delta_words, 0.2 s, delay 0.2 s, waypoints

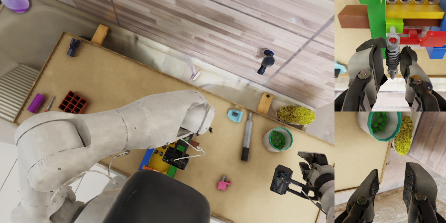R 382 852 48, -4 82 57, 9 -56 82, 30. L 50 935 144, -1 100 -1, -92 -1 39, 16. Camera 1060, 0 98 21, 100 0 0

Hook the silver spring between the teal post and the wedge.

R right 0 tipaway 0 open 1 L left 2 down 4 near 2 tipaway 0 close 16
